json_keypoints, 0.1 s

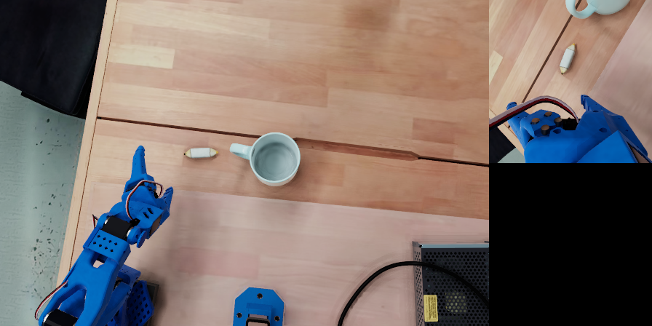R 189 -33 74, 46 -9 -88, -75 -57 -34, 74. Camera 168 -233 853, 10 10 -99, 20 -98 -8
{"arm": {"points": [133.0, -22.3, 180.0, 224.0, -6.5, 90.2, 153.5, -60.1, 58.5]}}

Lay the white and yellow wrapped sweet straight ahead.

{"arm": {"points": [164.4, -41.8, 175.8, 241.5, -41.9, 78.6, 188.3, -67.4, 56.8]}}
